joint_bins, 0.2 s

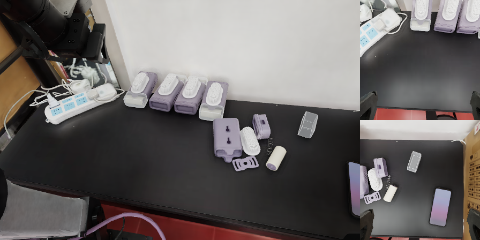R joints -13 74 90 -79 -6 -11, 273 -275 319, 48 -1 -88, -2 -100 0, 90. L joints 13 74 89 -79 5 12, 273 276 312, 45 1 -89, 0 -100 -1, 90. Camera -81 0 562, 64 17 -75, 16 -98 -8

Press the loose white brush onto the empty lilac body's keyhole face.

132 132 126 131 129 120 255 128 128 128 128 128 128 255
